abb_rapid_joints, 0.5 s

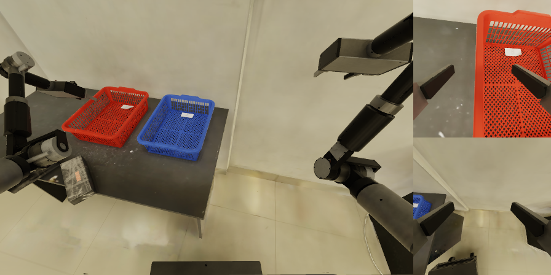R joints 157 -93 -79 -104 -18 127 -13, 657 -392 1084, 66 -12 -74, -18 -98 0, 82. L joints -147 -83 68 -53 -10 81 31, 869 583 844, 57 -22 -79, -22 -97 12, 82. Torso joints 437. Base. Camera 145 1 1369, 67 0 -75, 0 -100 0
T_ROB_R: MoveAbsJ [157.2,-92.7,-78.5,-104.4,-17.6,126.8,-12.6], vmax, fine, tool0;
T_ROB_R: g_MoveTo 81.6;
T_ROB_L: MoveAbsJ [-147.4,-83.0,68.0,-53.2,-10.4,80.7,31.3], vmax, fine, tool0;
T_ROB_L: g_MoveTo 82.0;
Set_torso [436.6];
Set_base [0.0,0.0,0.0];

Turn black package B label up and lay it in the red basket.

T_ROB_R: g_MoveTo 82.0;
T_ROB_L: MoveAbsJ [-148.6,-82.0,70.7,-54.7,-12.0,83.3,29.1], vmax, fine, tool0;
T_ROB_L: g_MoveTo 81.9;
